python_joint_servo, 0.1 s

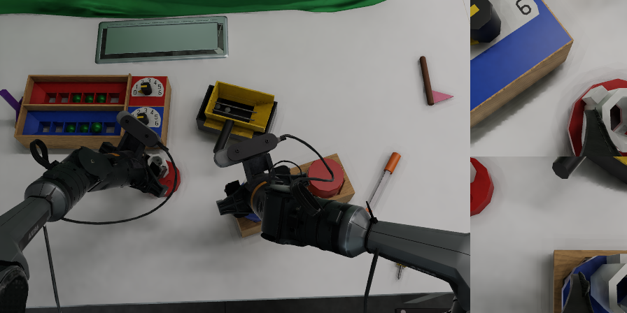R joints 59 95 -63 -32 44 66, 247 -1 123, 48 15 -86, 29 -96 0, 53. L joints -7 91 -41 -44 22 68, 318 186 55, 38 -32 -87, -65 -76 0, 32. Camera -13 15 858, 39 2 -92, -4 -100 -4
right.servo_j([1.028, 1.658, -1.102, -0.567, 0.772, 1.146])
right.gripper.move(0.053)
left.servo_j([-0.126, 1.591, -0.709, -0.763, 0.391, 1.189])
left.gripper.move(0.032)

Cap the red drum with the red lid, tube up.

right.servo_j([1.030, 1.653, -1.105, -0.566, 0.779, 1.142])
right.gripper.move(0.056)
left.gripper.move(0.019)
